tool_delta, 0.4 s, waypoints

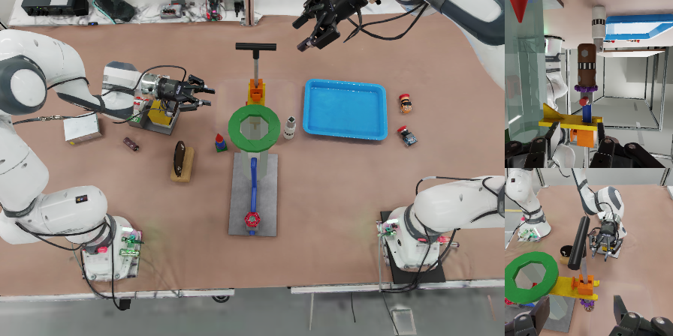R 107 610 598, -69 72 -9, -12 1 99, 70. L -159 883 609, 98 0 -22, 22 0 98, 41. Camera 1120, -2 93 37, 100 2 0

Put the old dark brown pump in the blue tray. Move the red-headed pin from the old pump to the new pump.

R388540628532519477501 L499490579478500500499
